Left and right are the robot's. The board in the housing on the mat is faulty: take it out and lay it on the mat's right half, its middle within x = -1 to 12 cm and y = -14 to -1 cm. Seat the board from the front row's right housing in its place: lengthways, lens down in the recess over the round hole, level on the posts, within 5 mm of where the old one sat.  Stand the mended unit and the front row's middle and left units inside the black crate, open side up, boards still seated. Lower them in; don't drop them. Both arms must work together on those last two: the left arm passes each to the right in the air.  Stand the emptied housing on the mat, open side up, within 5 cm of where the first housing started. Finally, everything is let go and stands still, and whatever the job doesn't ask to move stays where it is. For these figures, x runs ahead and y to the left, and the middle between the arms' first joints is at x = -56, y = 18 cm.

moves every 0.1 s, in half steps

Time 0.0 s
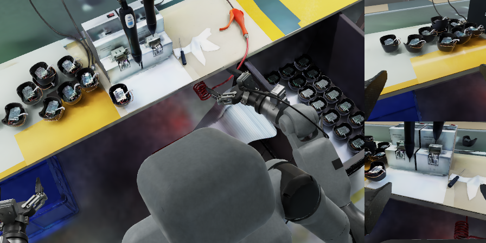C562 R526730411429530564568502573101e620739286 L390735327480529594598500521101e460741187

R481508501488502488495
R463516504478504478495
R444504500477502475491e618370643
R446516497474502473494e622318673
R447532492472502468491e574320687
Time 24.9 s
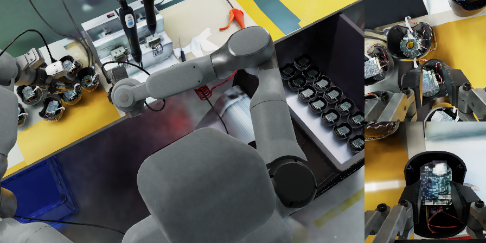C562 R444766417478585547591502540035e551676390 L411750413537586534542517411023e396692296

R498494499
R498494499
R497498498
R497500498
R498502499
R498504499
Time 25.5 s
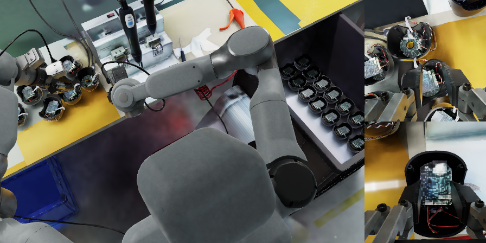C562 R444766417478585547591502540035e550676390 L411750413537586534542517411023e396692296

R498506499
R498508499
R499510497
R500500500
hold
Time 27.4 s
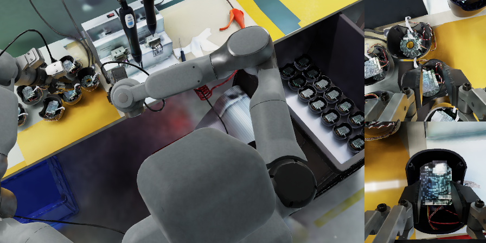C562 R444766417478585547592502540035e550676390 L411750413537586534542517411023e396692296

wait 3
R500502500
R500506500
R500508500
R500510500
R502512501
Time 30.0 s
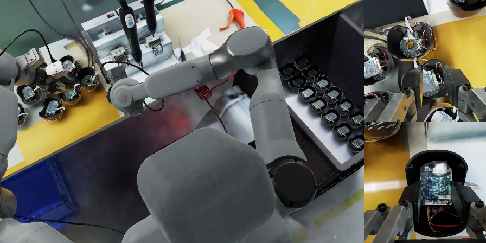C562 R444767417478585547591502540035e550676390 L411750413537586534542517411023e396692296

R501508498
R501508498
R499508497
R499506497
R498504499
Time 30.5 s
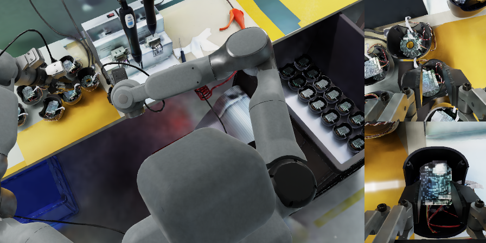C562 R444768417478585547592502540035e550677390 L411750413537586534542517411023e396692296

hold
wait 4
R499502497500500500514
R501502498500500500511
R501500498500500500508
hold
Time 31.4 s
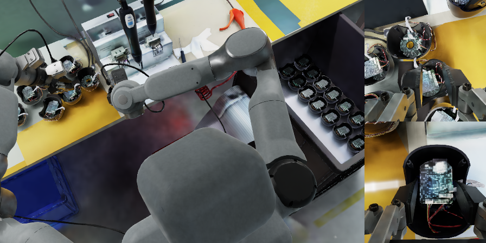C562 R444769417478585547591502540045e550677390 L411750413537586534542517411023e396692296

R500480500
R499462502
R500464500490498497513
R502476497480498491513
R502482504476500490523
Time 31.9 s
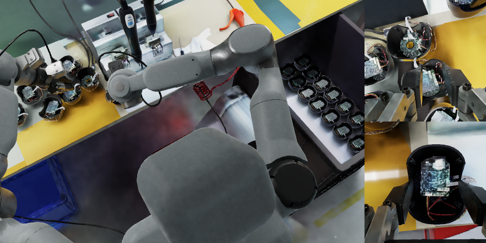C562 R445764415482591537591501542059e550674390 L411750413537586534542517411023e396692296

R500484504474500489517
R501488503475500488525
R500488504477500489517e479522500
R498490508487502495510e490524501
R494496506
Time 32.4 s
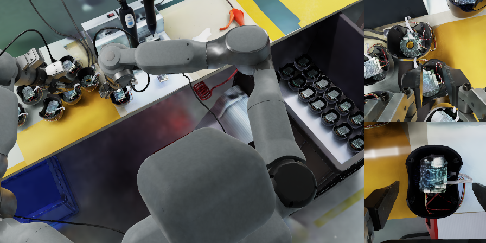C562 R445763415489597520591501542086e547675390 L411750413537586534542517411023e396692296

hold
hold
hold
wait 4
R501514498
R501526498
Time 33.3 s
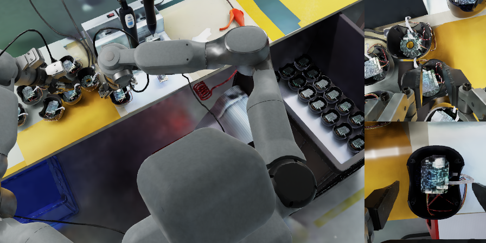C562 R445764415489597520591501542086e547676390 L411750413537586534542517411023e396692296

R501530498
R503526499e502528501
R502520501e502526501
R501512498
R501510503
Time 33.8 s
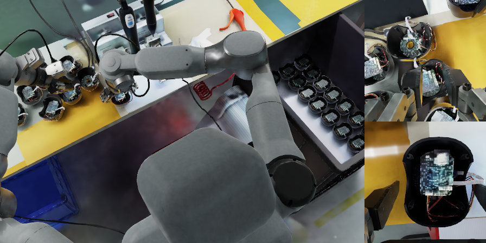C562 R445769414490598520591501542086e547681390 L411750413537586534542517411023e396692296

R501512503
R502516501
R502514501
R503508502500498500466
R501504503500498500466
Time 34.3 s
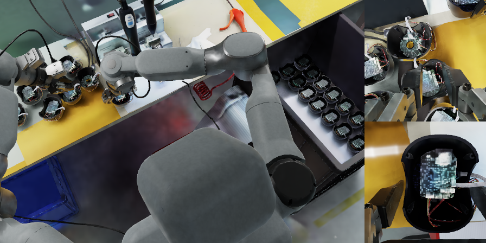C562 R445771414489597519590502543072e547681390 L411750413537586534542517411023e396692296

R502502504500500500476
R502502504500500500486
R502502501500500500486
R502502501500500500486
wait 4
R502472501
R502442501
R516430500502498501490
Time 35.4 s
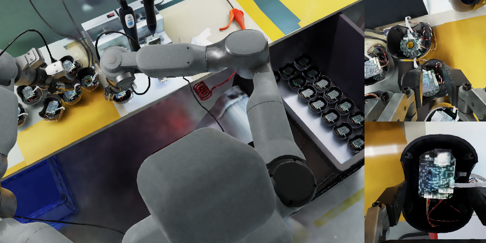C562 R446766414490598519590501543068e549679390 L411750413537586534542517411023e396692296

R531434495501494503490 L498498499
R553462489500492500490 Le496484495
R558478488502490501490 Le494480494
R565492484500488500490 L512512512
R565494484500488500490 L536524526
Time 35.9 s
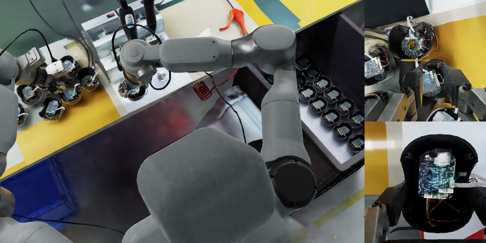C562 R461759413489598518587501549068e565675390 L412750414536586535543518411023e397690296

R565494484500488500490 L552532530
R565494484499488502490 L551532527500502500500
R565494487501490503490e574478485 L540536526
R565494487502490501490e571474481 L537542524
R564492486501488498490 L521548515
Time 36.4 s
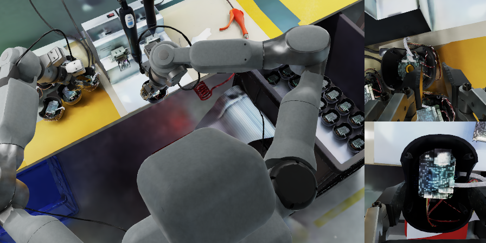C562 R479759410487598517582501557068e584673387 L422759421536586535542518411023e401694302

R559494486500490500490 L509548508
R555494488502490501490 L502538504
R558494488500490500490 L503526502
R556494487499492502490e562484469 L503512502500502500477
R557494489501492503490e561480466 L502506501500502500477
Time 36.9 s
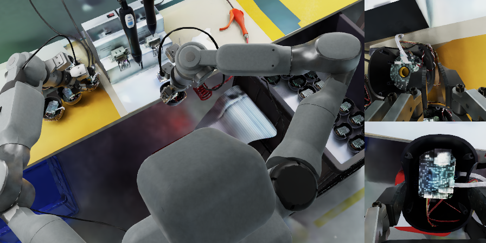C562 R494759407485598516578502563068e600671380 L423765422537586535541518411009e403697304

R561494491502494501490 L502502501500500500486
R559494490500496500490 Le497484501
R560492493e536422458 Le496484500
R563492495 L499500497
R564492498
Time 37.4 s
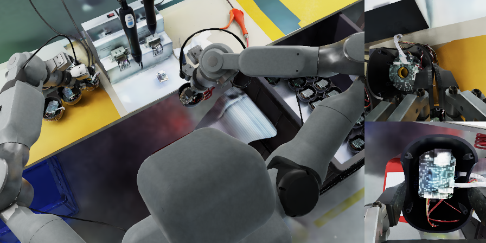C562 R509758405484598515576502565068e611658369 L423765422536586535541518411004e403695304

R561494494e534448450
R562492497503504499490 L500470500
R562492497503506499490 L500440500
R535494495e512464468 L501444505
R536494498500506500490e516476468 L510448494
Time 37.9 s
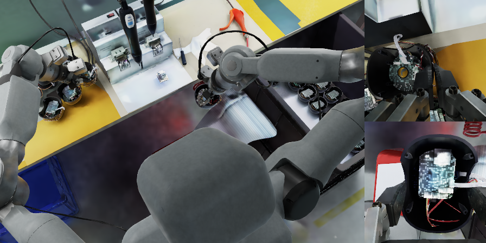C562 R523758404485598516578502562068e619650358 L423757421536587534542518411004e401692303

R552492498501508498490 L519446479
R562494497500512500490 L532452465
R559492498502514501490 L544474456
R558492499502514501490e519464448 L549494448
R559492498502514501490e502438448 L552498447
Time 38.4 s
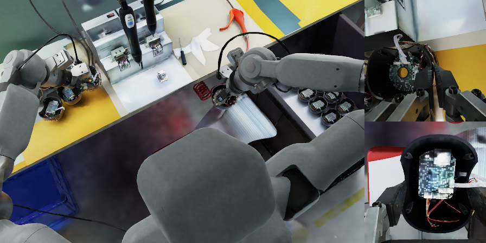C562 R537757404486597517585503553068e626646347 L430751411536587535542518411004e395691293

R566492502502516497490 L554498448
R564494498501516498490 L554498451501504498496
R561492499500514500490e480430451 L559502458501508498496
R564492498500514500490e467420453 L564504466501510498496
R570494499502516497490 L569510485501512498496
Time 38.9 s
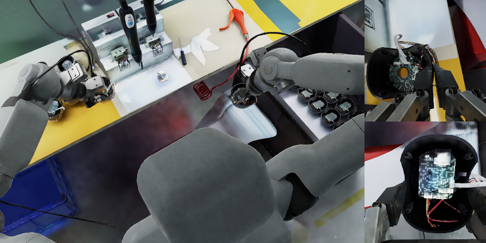C562 R554756404489598519591502541068e622630335 L442752401537587533538518409004e392693287

R565498496501516498490 L569514501501516498496e512494523
R559496498500514500490e472450465 L568518514499518497496e521494540
R563494500500516500490e461444468 L559520523500518500496
R572494500502516497490 L544530523500512500496
R567496500501516498490 L534540517498510499496
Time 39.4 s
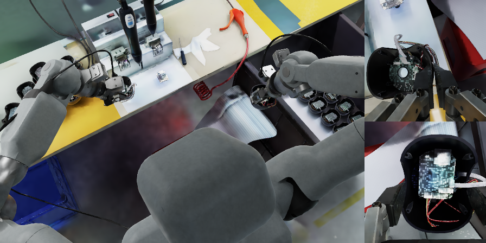C562 R570755403492598520596502528068e617620327 L457757405542586528525519405004e396694295

R557494501500514500490e474468478 L516542509
R549492503501512498490e467466485 L505532503
R546494501502510497490 L500524500
R523498500 L503514499
R519496504500504500490e479482500 L503508499
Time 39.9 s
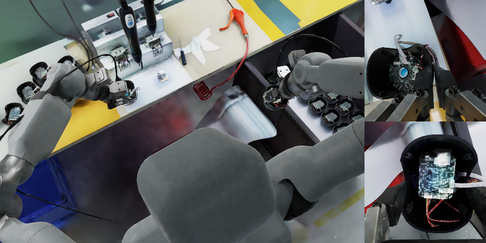C562 R579755402494598521598502520068e614616323 L458764405543586527524518405004e398696297

R519494504502506501490e473478503 L503504502
R526496503501506498490 L503504502
R519498499 L502504501
R515496502500504500490 L502504501
R516496505e480486502 L502504501
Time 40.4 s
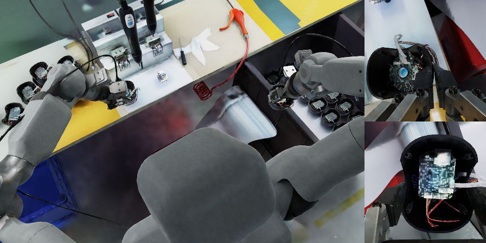C562 R583755402494598521599503517068e610613323 L458764405543586527524518405004e398697297

R516494505503504499490e477484503 L502504501
R515496502 L503504502
R504498500 L503502502
hold
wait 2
R528504507500508500490 L503500499500500500516
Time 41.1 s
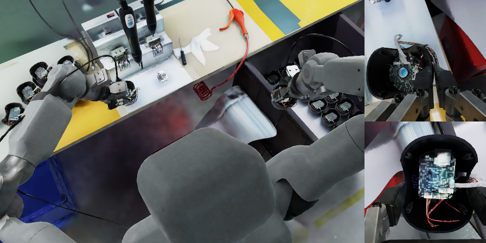C562 R586754403495597522599502514068e608611324 L458765406543586527524518405005e398697297

R556508512500514500490 L501500498500500500516
R574512515500518500490 L501500498500500500514
R575512518500518500490 L500498500500500500505
R567510516500516500490e497504517 L495470493
R557508513501514498490e494502518 L492440486
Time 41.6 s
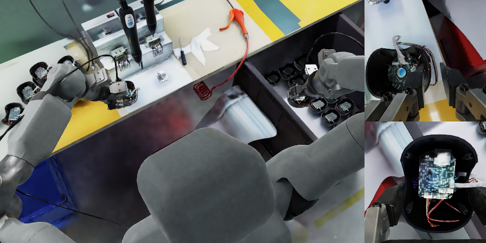C562 R602757406497597522600502501068e609613326 L458762404543586526524517404019e397695296

R552508510499512497490 L489426487502500501500
R559510514500514500490 L470446487501506505500
R570512515500518500490 L449470484500508507500
R577512515501520498490 L428490488500508507500
R576512517501518498490 L425498489499508509500
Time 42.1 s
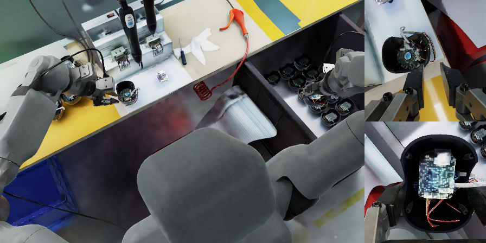C562 R618760409501597522599502487068e611616329 L448753400541588524517518403019e394689293

R576514517500518500490 L425502489499508509500
R574516515500518500490e507518527 L427500490499508509500
R574522515501516498490e509520528 L424502488499506509500
R574528513499516497490 L425500489500508507500
R567536511498516499490 L424500488499508509500e493474489
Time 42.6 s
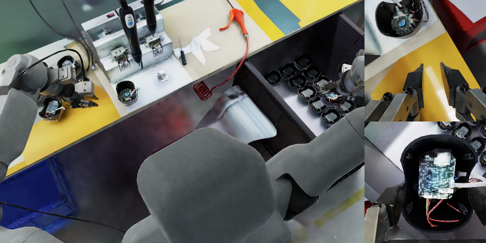C562 R635766413504598522596502472068e615622335 L431753397537591520507519402019e392686290

R565538512501514498490 L424502488499508509500e493470492
R558546511501512498490 L426500487499508509500
R555552509498510499490 L425502486499506509500
R546560508498508499490 L424502488499508509500
R542562508501508498490 L425500486499508509500
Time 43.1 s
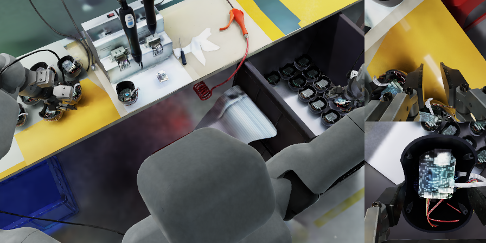C562 R647779415506598521593502464068e621633341 L413754394532593517496519402019e392681289

R532564505501506498490 L425500489499508509500e500474500
R529566503e532558512 L426500487499508509500e502472501
R521568503e531562511 L422502487499506509500
R516570505 L426502487499508509500
R513570505 L426502487499508509500
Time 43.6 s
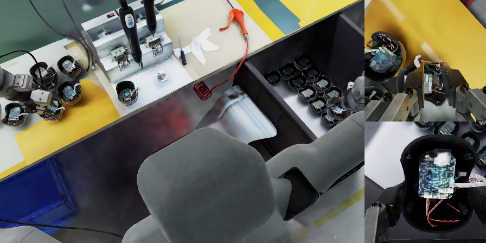C562 R651797416506597521593502463068e628648345 L396755390526595514486518403019e392677290

R515570502 L430500489499508509500
R515570502 L426500487499508509500e508480514
R514568504 L428500488499508509500e510478515
R513568505 L449498491499502506500
R512568507 L481498496
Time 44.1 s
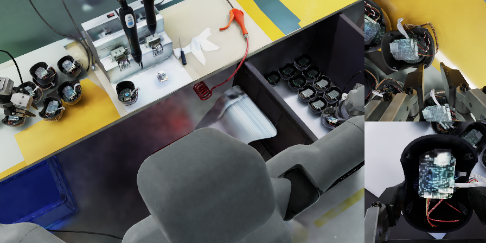C562 R653815415507598521593502463068e632664349 L382755388522597513480517404019e393675292

R512568507
R512568507
R510568506 Le504480505
R509568508 Le506476506
R508570507 L493500496
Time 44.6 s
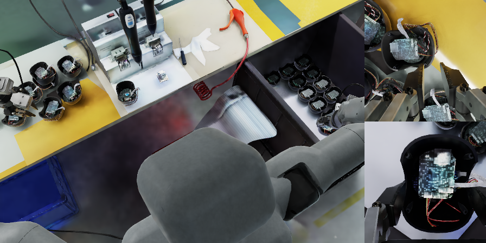C562 R655834415507598521593502463068e633682350 L381755388522597512480517404019e394672292

R506568506
R505568507
R505568507
R504564509 Le506480506
R505554507 Le506480506
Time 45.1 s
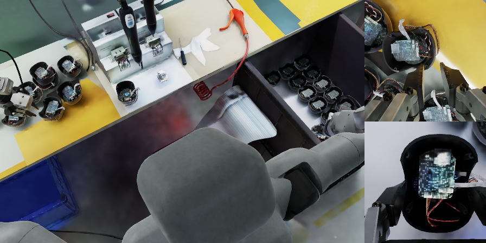C562 R655852415507598521593501463068e631700349 L382755388522597513480517404019e394671292

R506538510 L495500497
R507530508
R505526507e493540489
R502526504e493536489
R504520505
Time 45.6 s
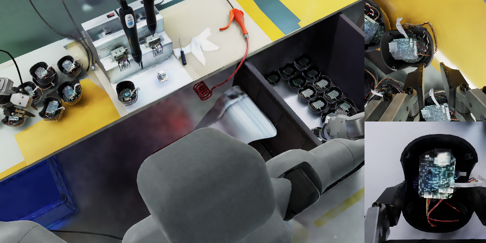C562 R655860416507598521593501463068e629710347 L381755387522597512480517404019e394670293

R505514503 Le508484507
R501512505 Le508484507
R501508503 L495500497
R501510503
R502512501
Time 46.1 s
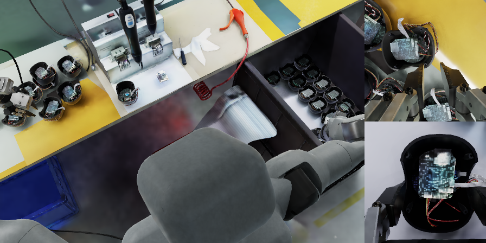C562 R655862416507597521593502462068e627714347 L382754388522597513479517404019e395668293

R500514500
R502506501
hold
hold
hold
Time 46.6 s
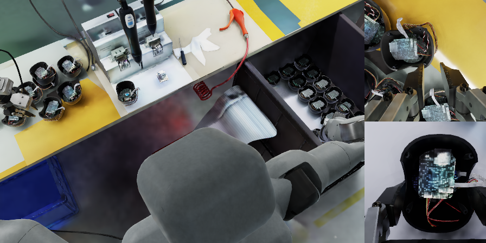C562 R655864416507597521593502462068e626716347 L381755388522597512480517404019e395668293

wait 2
R500504500
R500508500
R498510499
R500508500
R500500500
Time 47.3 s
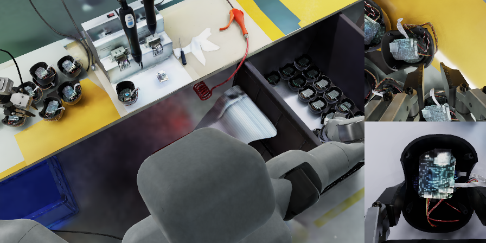C562 R656865417507597521593501462068e626717347 L382755388522597513480517404019e395668293

R500500500
hold
hold
hold
hold
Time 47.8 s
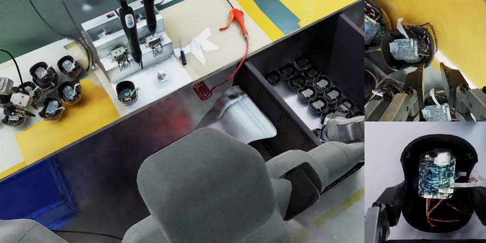C562 R656865417507597521593501462068e626717347 L382755388522597513480517404019e395668293

R498500499500500500520 L517518498500498500500
R500500500500500500520 L534536497500494500500
R500500500500500500516 L535550492
L525552494498498499500
R500470500 L512540495
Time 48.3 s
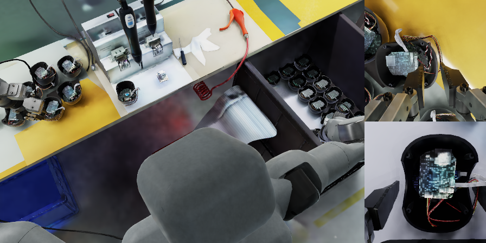C562 R655864417507597521593501462086e626715347 L387763388522597514483518403019e394669292

R500440500 L506526494
R501422503 L501516498
R490452497 L501512498
R485456494499494502494 L501508498497500501480
R484444495499492502494 L499504497499500502480
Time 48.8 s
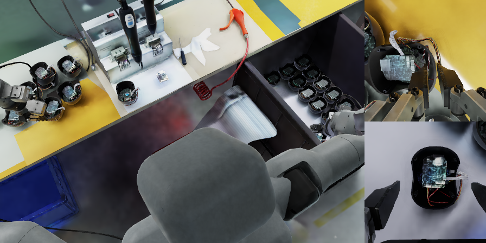C562 R656849417507597522593501464083e632699348 L388765388521597514483517403008e394670292

R492426502500492500500 L499504497500500500489
R490454497500494500500 L499504497
R484456491499490502489 L499502497
R482444492499486502489 L499502497
R490426501503484499493 L499502497
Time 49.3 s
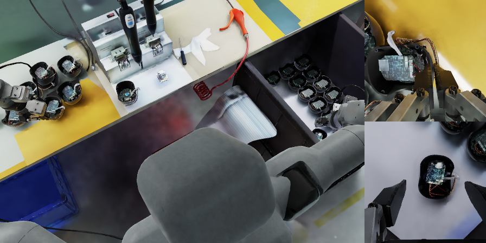C562 R654832418505597523596501472071e633682350 L388765388521597514483518403004e394670292

R489454496500490500500
R485458489497490501489
R483444493499486502489
R489426498503484499492
R491454495500488500500
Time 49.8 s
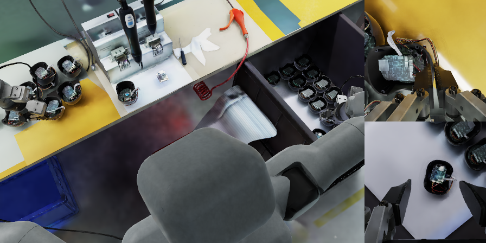C562 R651818418503597525599502483060e631666350 L388765388522597514483518403004e394670292

R486456492497488501489e480450514
R485442494500486500489e473438514 Le504490505
R486426504503484499493 Le504490505
R487456495500490500500
R484440491500486500489 L503466495
